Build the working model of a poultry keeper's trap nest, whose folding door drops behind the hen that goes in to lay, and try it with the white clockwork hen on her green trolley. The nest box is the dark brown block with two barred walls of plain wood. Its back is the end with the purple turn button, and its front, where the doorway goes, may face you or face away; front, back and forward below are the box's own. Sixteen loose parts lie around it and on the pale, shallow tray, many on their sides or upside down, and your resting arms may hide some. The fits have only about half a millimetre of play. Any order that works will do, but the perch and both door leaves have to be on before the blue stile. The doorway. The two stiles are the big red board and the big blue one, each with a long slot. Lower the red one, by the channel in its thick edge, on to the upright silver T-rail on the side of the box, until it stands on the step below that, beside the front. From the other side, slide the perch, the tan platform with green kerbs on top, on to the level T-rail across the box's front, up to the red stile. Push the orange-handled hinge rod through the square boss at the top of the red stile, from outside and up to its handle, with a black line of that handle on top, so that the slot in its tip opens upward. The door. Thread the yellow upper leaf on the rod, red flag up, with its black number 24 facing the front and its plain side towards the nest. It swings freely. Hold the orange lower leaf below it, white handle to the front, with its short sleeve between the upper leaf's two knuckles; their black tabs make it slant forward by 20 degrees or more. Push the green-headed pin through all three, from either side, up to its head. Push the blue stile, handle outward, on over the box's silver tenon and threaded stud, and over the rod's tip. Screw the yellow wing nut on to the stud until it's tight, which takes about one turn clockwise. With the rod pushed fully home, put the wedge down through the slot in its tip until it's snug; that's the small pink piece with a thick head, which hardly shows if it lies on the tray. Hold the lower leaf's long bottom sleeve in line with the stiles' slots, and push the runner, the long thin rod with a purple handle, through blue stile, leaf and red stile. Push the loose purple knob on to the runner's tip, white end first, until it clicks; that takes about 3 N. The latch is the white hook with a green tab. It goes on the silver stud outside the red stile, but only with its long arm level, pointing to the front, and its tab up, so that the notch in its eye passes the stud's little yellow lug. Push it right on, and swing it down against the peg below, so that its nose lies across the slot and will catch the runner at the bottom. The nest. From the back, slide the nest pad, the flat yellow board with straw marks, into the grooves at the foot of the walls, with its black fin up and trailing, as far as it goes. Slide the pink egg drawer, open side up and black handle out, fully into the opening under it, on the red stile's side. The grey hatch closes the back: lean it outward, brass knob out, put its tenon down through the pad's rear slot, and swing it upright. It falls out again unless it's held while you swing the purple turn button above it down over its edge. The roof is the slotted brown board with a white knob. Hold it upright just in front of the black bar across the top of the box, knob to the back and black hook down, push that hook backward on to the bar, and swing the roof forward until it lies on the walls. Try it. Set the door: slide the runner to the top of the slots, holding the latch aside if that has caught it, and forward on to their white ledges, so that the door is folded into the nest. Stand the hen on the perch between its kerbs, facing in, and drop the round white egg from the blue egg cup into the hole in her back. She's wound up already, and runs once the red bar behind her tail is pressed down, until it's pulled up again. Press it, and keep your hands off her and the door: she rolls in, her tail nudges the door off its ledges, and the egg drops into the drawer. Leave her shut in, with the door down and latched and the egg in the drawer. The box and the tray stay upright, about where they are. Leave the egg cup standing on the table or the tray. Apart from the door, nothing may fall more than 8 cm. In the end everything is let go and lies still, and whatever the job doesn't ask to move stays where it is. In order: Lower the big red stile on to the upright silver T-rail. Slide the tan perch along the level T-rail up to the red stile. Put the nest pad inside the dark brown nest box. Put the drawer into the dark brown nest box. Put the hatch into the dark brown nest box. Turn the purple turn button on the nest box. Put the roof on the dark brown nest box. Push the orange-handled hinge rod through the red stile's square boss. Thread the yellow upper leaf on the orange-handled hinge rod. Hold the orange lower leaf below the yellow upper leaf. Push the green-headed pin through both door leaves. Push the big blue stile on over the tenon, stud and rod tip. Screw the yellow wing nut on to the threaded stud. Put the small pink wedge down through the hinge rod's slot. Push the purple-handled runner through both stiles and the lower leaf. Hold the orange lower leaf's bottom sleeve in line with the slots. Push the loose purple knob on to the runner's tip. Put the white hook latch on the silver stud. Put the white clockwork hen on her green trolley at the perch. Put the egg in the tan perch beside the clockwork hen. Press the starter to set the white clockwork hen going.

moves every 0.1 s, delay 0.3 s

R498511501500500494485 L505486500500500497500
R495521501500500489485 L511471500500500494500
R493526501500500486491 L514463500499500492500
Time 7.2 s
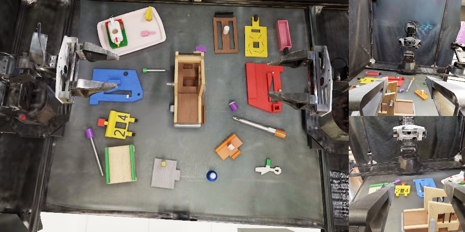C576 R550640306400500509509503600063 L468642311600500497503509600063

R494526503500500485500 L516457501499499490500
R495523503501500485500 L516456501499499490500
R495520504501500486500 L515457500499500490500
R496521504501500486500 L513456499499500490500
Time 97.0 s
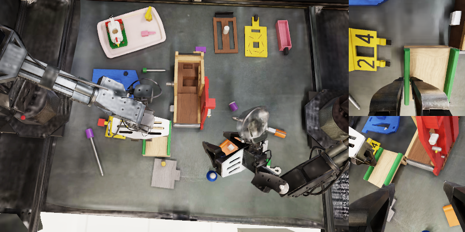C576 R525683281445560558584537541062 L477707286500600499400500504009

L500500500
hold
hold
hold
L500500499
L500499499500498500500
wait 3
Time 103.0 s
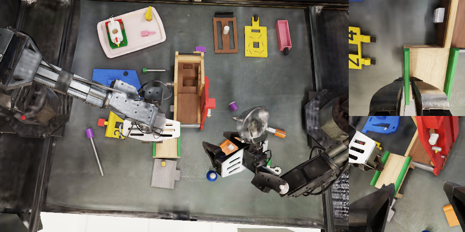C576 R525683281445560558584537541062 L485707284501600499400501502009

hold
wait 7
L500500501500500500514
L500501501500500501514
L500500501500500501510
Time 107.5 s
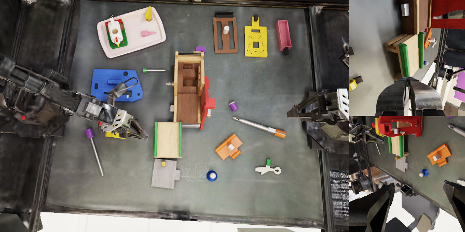C576 R569657289431572505572569503062 L479703285581553475447584510000

R498504498 L492511509502498500500
R498504497 L496508506502499500500
R498504498 L499507505
R498504498 L502506504
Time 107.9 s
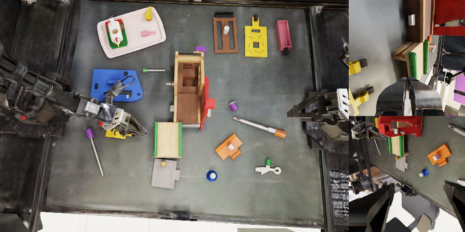C576 R569657289431572505572569503062 L479707289584551479450586510000

R498504498 L504505504
R498504498 L504504502501499500500
R498504498 L502503502
R498503498 L499503501
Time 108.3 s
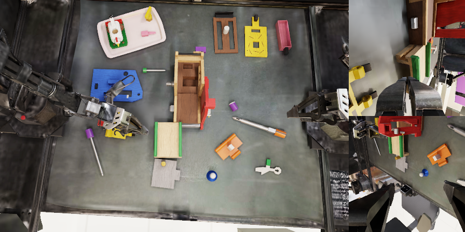C576 R569657289431572505572569503062 L480708290584551480450586511000

R499502499 L499502499
L498501498
L498501499
L497501499
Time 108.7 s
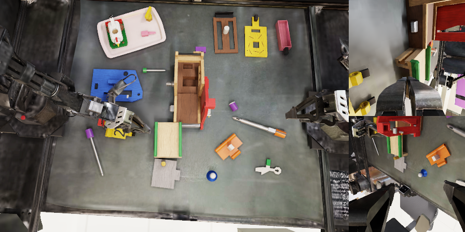C576 R568658289432573505573568504062 L481708291584551482450586510000

L497502499
L497502498
L497502498
L497502499
L497502498
L497502498
L497502498
L497502498
L497502498
L497502499
L497501500
L497502500
L497502500
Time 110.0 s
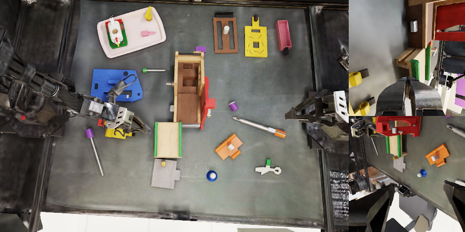C576 R568658289432573505573568505062 L481708291584551481450586511000

L497502500
L498501501
L497502501
L497502500
L497502500
L497502501
L499501500
L500501500
L502501500
L504499500501500499500
L505499499
L506499499
L507499499
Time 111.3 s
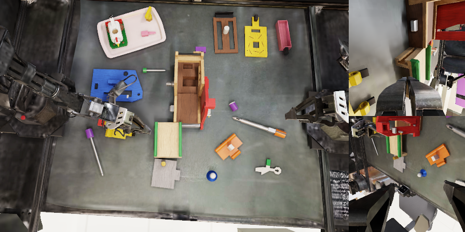C576 R568658289432573505573568505062 L481709290584551482450586511000

L508500499
L506500500
L507500500
L509499500
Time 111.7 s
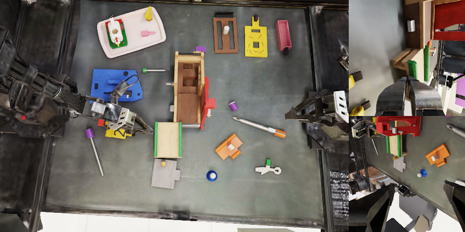C576 R568658289432573505573568505062 L483708290584550482451586512000

L509499501
L500500500
L500500500500500500500
hold
